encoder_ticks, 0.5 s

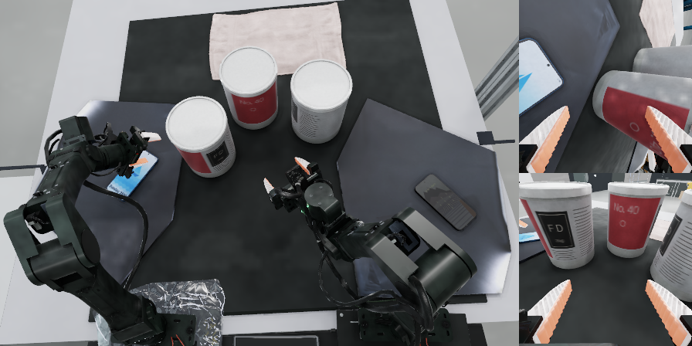R joints 38 104 30 56 4 0, 357 -33 120, 80 52 -31, 55 -84 2, 90. L joints 22 113 76 -32 43 -23, 441 319 117, 47 -55 -69, 34 -61 72, 90. Camera 17 -33 957, 38 7 -92, -2 -100 -8
2486,3228,2388,2687,2096,2051,90,2304,3336,2916,1684,2539,1790,90

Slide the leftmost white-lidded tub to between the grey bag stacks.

2519,3420,2684,2555,1957,2007,90,2270,3608,3307,1424,2666,1714,90
